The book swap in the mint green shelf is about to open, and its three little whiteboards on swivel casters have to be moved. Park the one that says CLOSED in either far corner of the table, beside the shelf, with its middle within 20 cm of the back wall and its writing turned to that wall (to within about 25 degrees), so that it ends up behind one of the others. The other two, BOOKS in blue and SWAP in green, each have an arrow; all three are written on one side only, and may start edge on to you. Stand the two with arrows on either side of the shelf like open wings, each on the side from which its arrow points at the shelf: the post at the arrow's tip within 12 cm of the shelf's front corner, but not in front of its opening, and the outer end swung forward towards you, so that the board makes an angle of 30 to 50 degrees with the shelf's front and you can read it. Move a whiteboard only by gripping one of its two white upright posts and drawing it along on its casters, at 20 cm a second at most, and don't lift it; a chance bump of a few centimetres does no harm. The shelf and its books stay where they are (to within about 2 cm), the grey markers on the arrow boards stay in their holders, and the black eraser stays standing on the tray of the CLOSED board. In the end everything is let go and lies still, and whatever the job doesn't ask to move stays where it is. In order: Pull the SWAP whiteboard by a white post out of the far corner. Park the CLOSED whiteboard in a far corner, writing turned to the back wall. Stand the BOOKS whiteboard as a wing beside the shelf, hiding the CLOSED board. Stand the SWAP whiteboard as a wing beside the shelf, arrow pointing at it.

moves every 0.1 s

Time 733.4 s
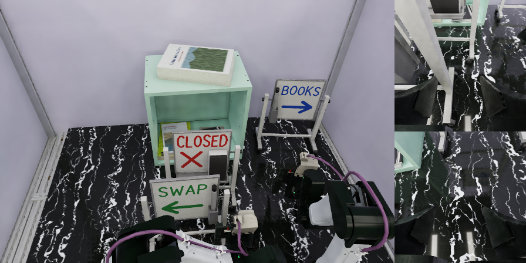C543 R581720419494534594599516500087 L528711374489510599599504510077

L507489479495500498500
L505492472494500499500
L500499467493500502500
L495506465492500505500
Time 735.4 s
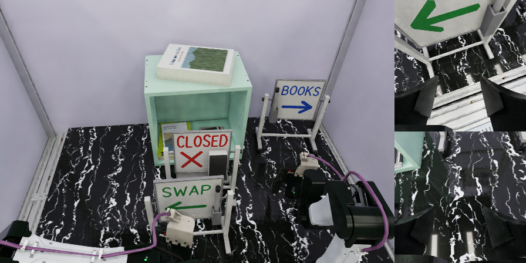C543 R581720419494534594599516500087 L493691344524547585596501472077

L472488502494517504500
L476495502496515506500
L472493504495518505500
L472493504495522506500
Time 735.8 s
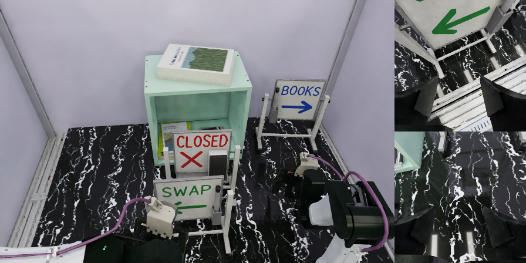C543 R581720419494534594599516500087 L483688346534551579592499461077

L476499504496519507500
L478498504497521506500
L483502502497523507500
L483507506496523509500
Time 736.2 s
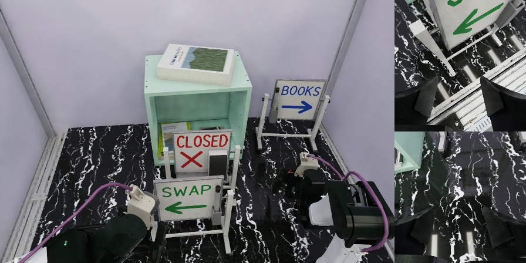C543 R581720419494534594599516500087 L473686349542555573587497451077

L485506507497523507500
L492503504498525505500
L496503504499526504500
L497501506500527502500
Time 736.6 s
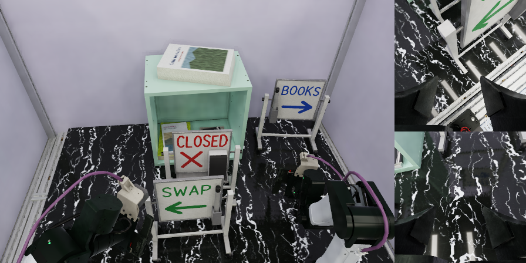C543 R581720419494534594599516500087 L465687353547559566582500443077

L498500508501527501500
L499498512502528499500
L501497515503529498500
L500496523504532496500
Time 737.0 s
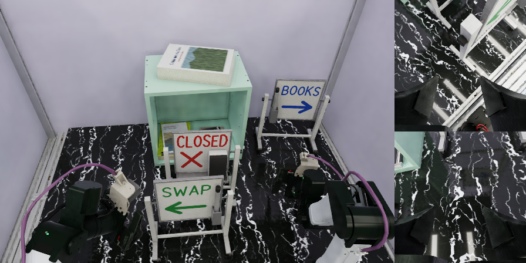C543 R581720419494534594599516500087 L459690358554562558574498433077

L499492530506535493500
L504487523508530493500
L506487526510530491500
L506489528510530489500
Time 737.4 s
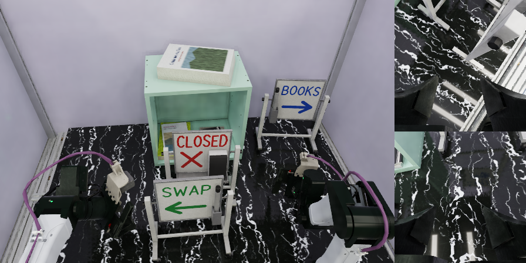C543 R581720419494534594599516500087 L455693366566561544559494419077

L507485524510525490500
L503490533509523489500
L505496532508523488500
L505489526509519488500
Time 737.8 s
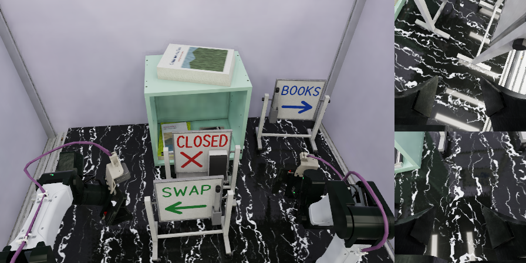C543 R581720419494534594599516500087 L453694376577556531542492410077

L504490533509518487500
L507491533509518486500
L508489530508516487500
L509493535508514486500
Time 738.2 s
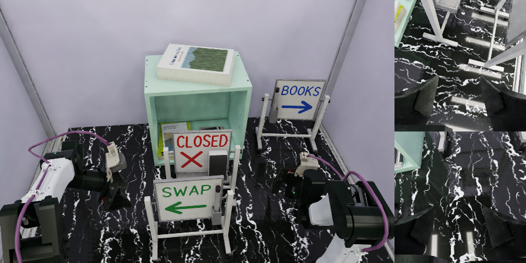C543 R581720419494534594599516500087 L452696386584549522529493404077

L511494534507514485500
L512492534507513485500
L517496537506512484500
L522499533505511484500
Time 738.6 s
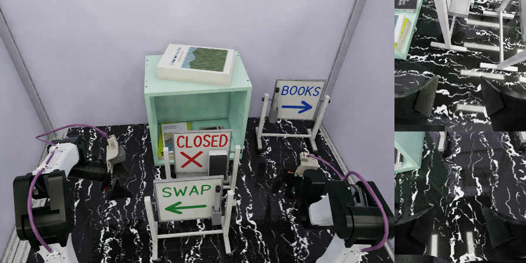C543 R581720419494534594599516500087 L453698397590542514517496402077

L526498535505511483500
L534500533505509483500
L540503529504507482500
L542503523503505482500
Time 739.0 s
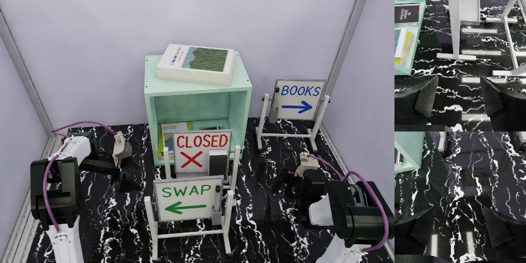C543 R581720419494534594599516500087 L460703406594533507508498400077

L541500524504503483500
L539500524504501484500
L535498519503500484500
L534498513501500485500
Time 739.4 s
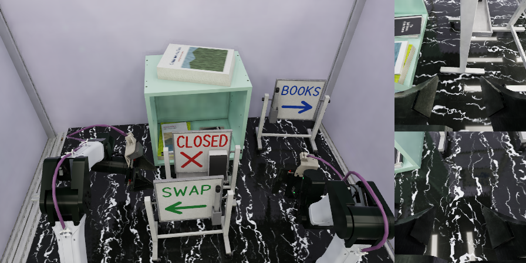C543 R581720419494534594599516500087 L469708411597524507507498400077

L531489509501501485500
L528479508504501486500
L522471506506502488500
L519467503507503489500
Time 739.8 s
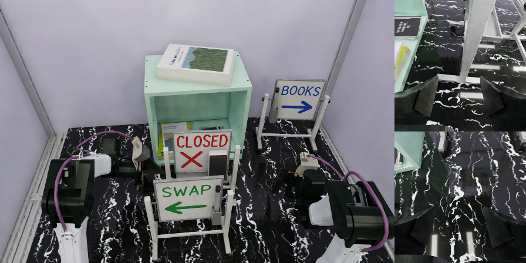C543 R581720419494534594599516500087 L475710412598518509510495401077

L517467501507505490500
L517472496505505490500
L515477494503506492500
L514478492503506492500
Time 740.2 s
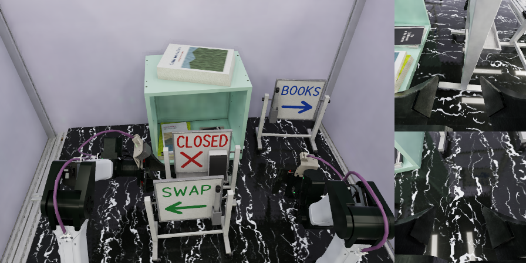C543 R581720419494534594599516500087 L478708413599513510510496401077

L513476493504506493500
L513477491504506493500
L512478490504506494500
L510479492504506495500
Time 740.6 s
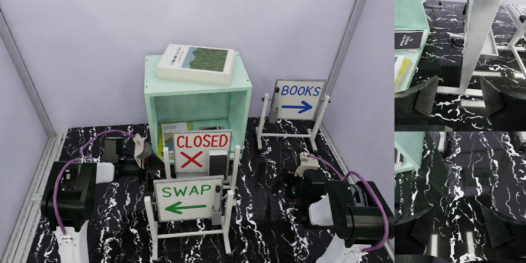C543 R581720419494534594599516500087 L480706412599510509510496401077

L508480493505506496500
L507482494504505496500
L506483494504505496500
L506484494504505496500
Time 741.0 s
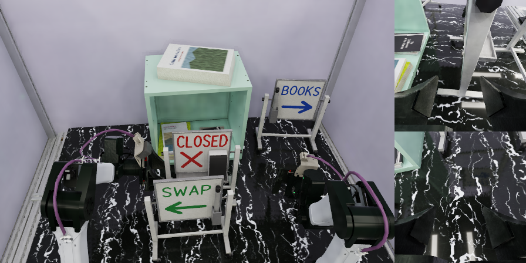C543 R581720419494534594599516500087 L480704412599509508509497400077

L505486493504505497500
L504491495502504498500
L502497497
hold
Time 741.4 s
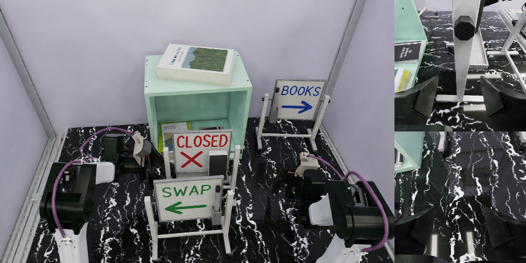C543 R581720419494534594599516500087 L482701410600506504504499400077

L499502501
L499502502
L500502502
L500501503
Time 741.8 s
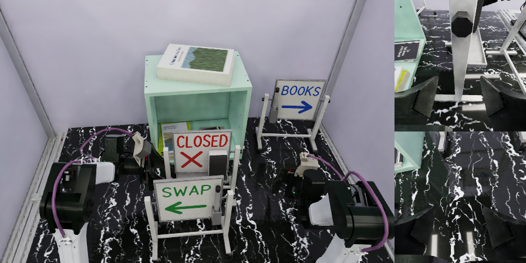C543 R581720419494534594599516500087 L482701410600506504504498400077

L500500504
L500500504
L499501503
L500502502
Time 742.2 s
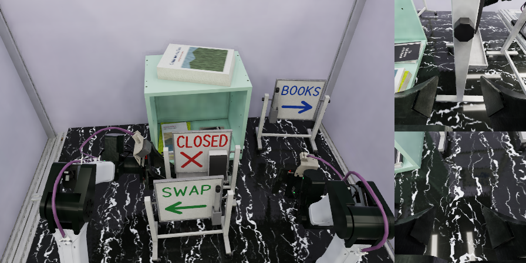C543 R581720419494534594599516500087 L482700410600506504504499400077

L499503501
L499503501
L500502499500500501490
L500501497500500501490
L500500496500500500481
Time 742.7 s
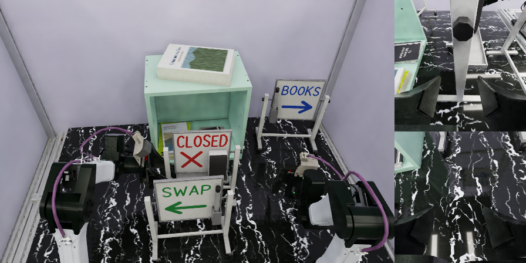C543 R581720419494534594599516500087 L482701410600506504504500400066

L500500496499500500481
L500499496500501500481
L500499496499501500481
L500499496499501500481
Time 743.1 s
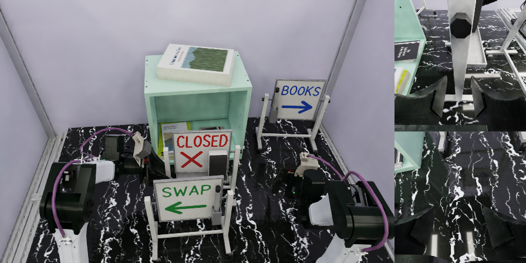C543 R581720419494534594599516500087 L482701410600507503503499400039

L500498497500500500481
L500497498500500500481
L500497498500500500481
L497497499501499500484
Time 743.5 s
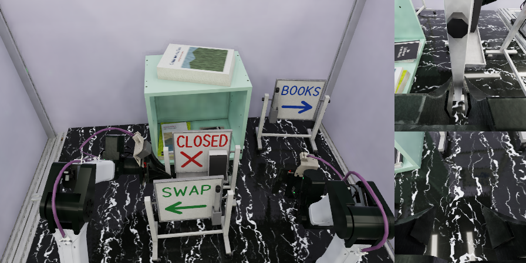C543 R581720419494534594599516500087 L482701410600507503503499400016

L494498499500497500488
L487498500500495500493
L482498500499493500493
L472498501498490501493
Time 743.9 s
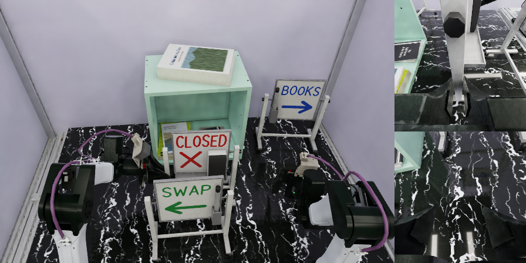C543 R581720419494534594599516500087 L480701409600506505505501400015

L465498503498487501490
L457498502498485501490
L455498499498484501490
L454498495498484501490
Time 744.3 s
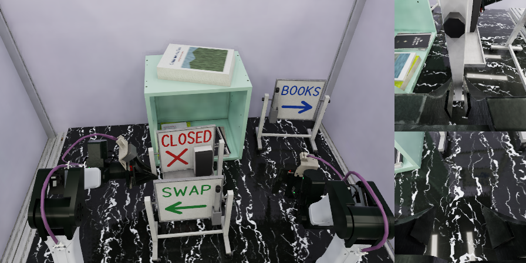C543 R581720419494534594599516500087 L469701409598507517517501402015

L454498491498485500490
L455498486498485500490
L457498482499486500490
L459498478499486500490
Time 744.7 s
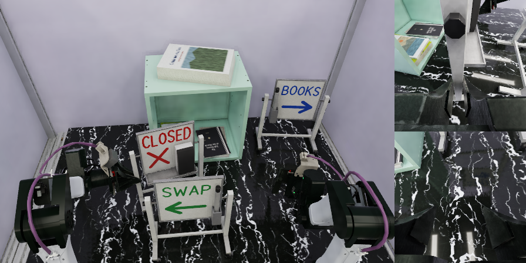C543 R581720419494534594599516500087 L455701406594507532532501405015

L461498475499486500490
L462498472499486499490
L463498470499485499490
L465499470499484499490
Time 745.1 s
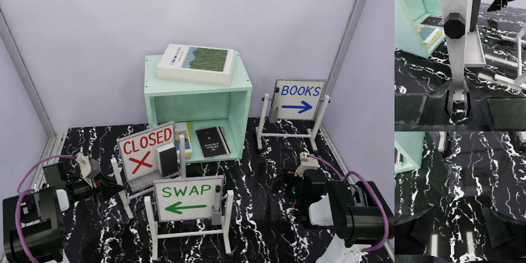C543 R581720419494534594599516500087 L443701398588508547547501412015

L467499469499484499490
L470499471499483498490
L472499473500482498490
L474499477500481498490
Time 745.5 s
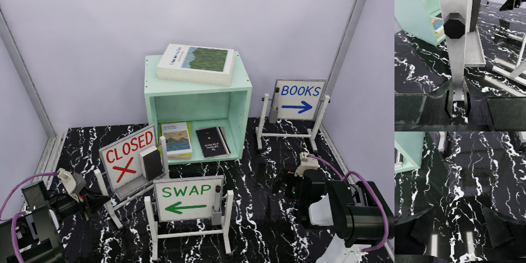C543 R581720419494534594599516500087 L433701389578507562562501422015

L474498482500481498490
L474497490500480498490
L474497495500480499490
L476497502500480499490
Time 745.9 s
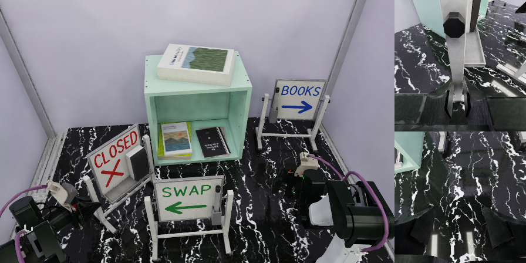C543 R581720419494534594599516500087 L427701384566507575575501434015

L477497508499479499490
L478497514500478499490
L478497518500477499490
L481497522500476498490
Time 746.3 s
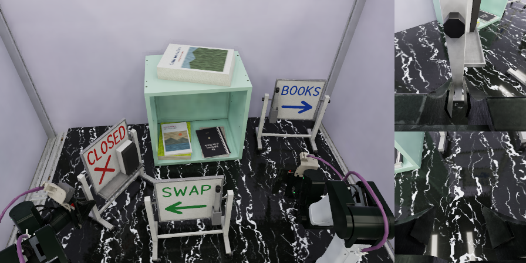C543 R581720419494534594599516500087 L423701387553507585585501447015

L482497525500475498490
L485497526501474498490
L485497527501472498490
L485498529501470498490
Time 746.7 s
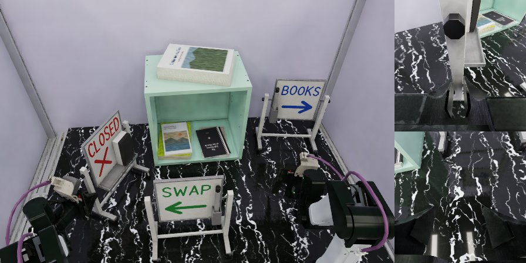C543 R581720419494534594599516500087 L423701394538508592592501462015

L484497530502468498490
L484497532502465498490
L483496533503463499490
L483496535503461499490
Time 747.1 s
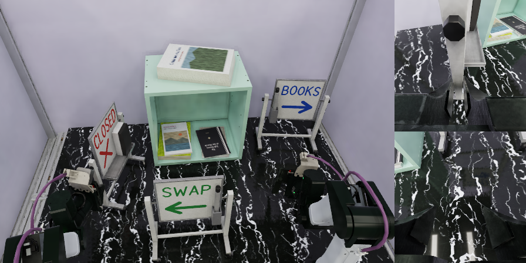C543 R581720419494534594599516500087 L426701402519509598598501481015

L482496537503459499490
L480496538503457499490
L479496536503456500490
L478496535503456500490
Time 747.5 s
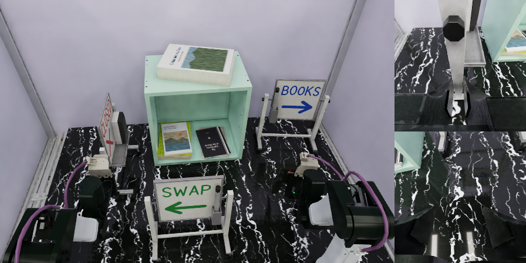C543 R581720419494534594599516500087 L430701415492510599600501507015

L478496533503456500490
L478496532502456501490
L480496530502456501490
L480496527502458501490
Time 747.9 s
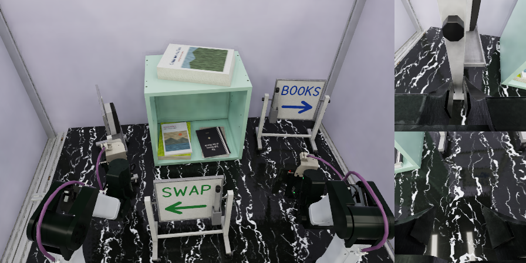C543 R581720419494534594599516500087 L431701428463510592593502537015

L481496522502462501490
L482496516502467502490
L482496506502474502490
L484496503502478502490
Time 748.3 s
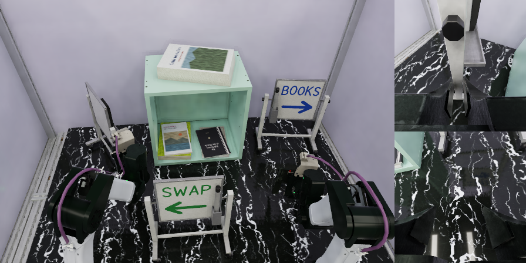C543 R581720419494534594599516500087 L431701435444509582583503556015

L485496502502480501490
L487496505502481501490
L490496506503482501490
L492497505503484501490
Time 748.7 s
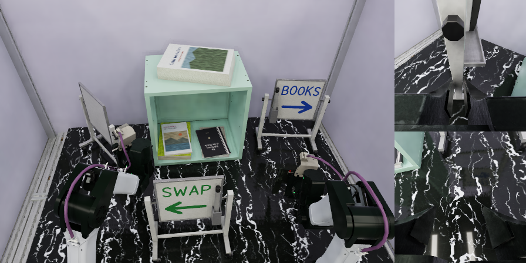C543 R581720419494534594599516500087 L429701438435509575576504565015

L494497504503486501490
L494496504503486501490
L494497503503487501490
L493497501503489501490
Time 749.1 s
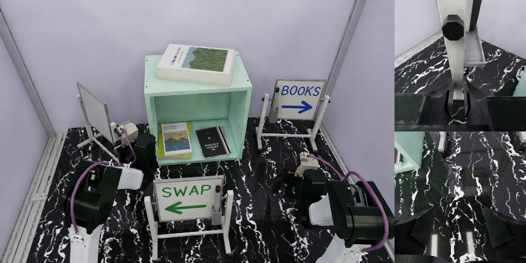C543 R581720419494534594599516500087 L429701441430509571571504570015

L493497498503490501490
L493497496503491501490
L493497496502492501490
L493496496502492501490
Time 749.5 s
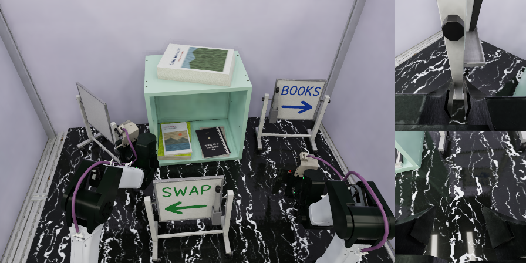C543 R581720419494534594599516500087 L429701441429509570571503571015

L493497496502492501490
L493497496502492501490
L493497496502493501490
L493497495502495501490
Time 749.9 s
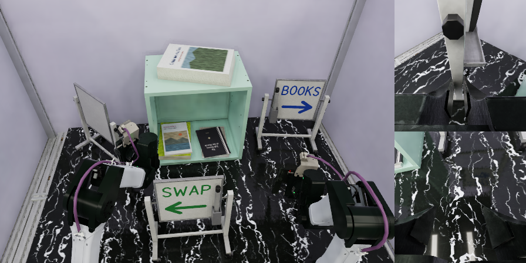C543 R581720419494534594599516500087 L429701441426508567568504574015

L495497496502496501490
L497497498
L500497500
L500497501
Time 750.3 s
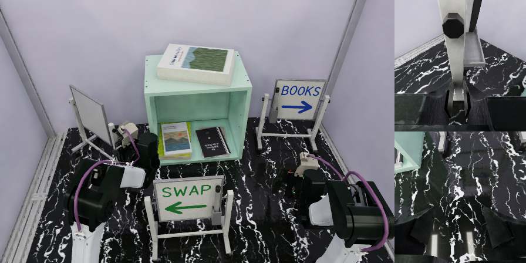C543 R581720419494534594599516500087 L428701440424507565565504576015

L501497501
L501497501
L502498501
L502498501
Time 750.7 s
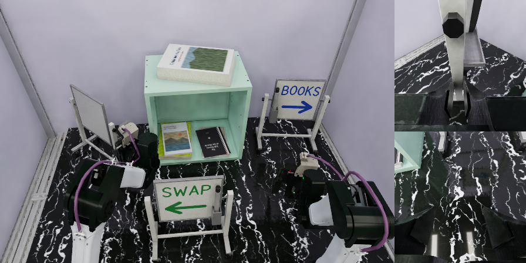C543 R581720419494534594599516500087 L427701440424507565565505576015

L501498501
L501498501
L501499501
L501499501
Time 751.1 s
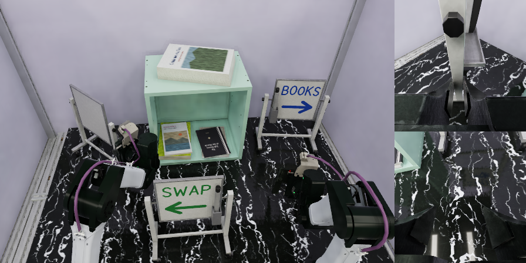C543 R581720419494534594599516500087 L427700439424506565565504576015

hold
L501499501
L502499502
L502499501
L501499501
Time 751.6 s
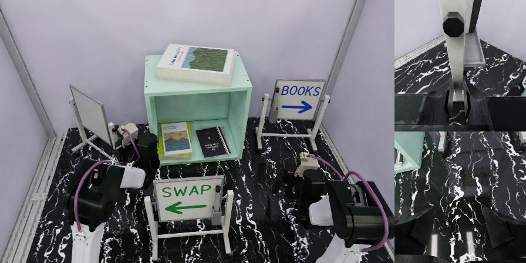C543 R581720419494534594599516500087 L427701440424506565565504576015

L501499501
hold
hold
hold
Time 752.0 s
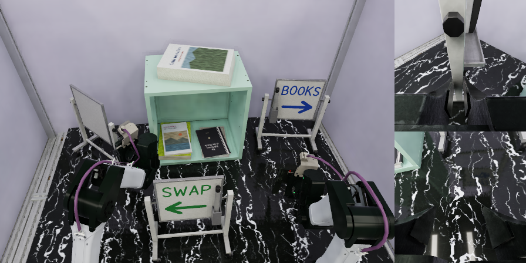C543 R581720419494534594599516500087 L428701440425506565566503575015

hold
hold
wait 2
L500499500499500500540
L500499500499500500540
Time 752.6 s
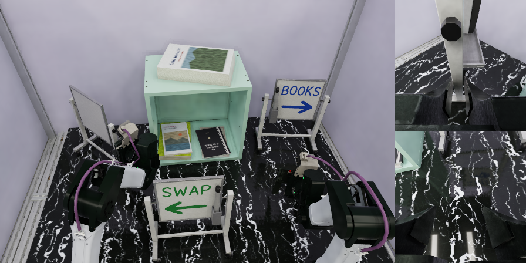C543 R581720419494534594599516500087 L428700440425506565566502575036

L500500499499500500540
L500502499498500500524
L500504499497500500521
L500505499497500501513
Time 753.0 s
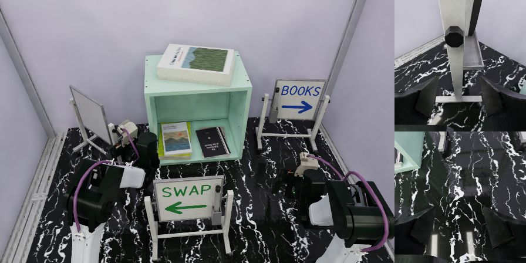C543 R581720419494534594599516500087 L428699440425506565566501575076

L500505499
L501503499
L500503499
L500503500
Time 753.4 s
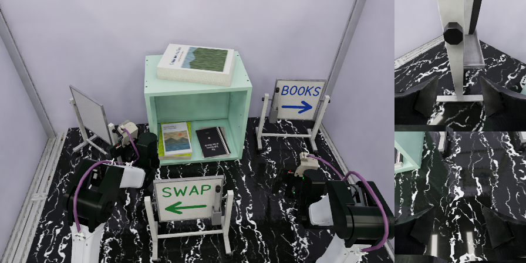C543 R581720419494534594599516500087 L428700440425506565566503575076

L500502500
hold
L502501498499500499500
L504500497
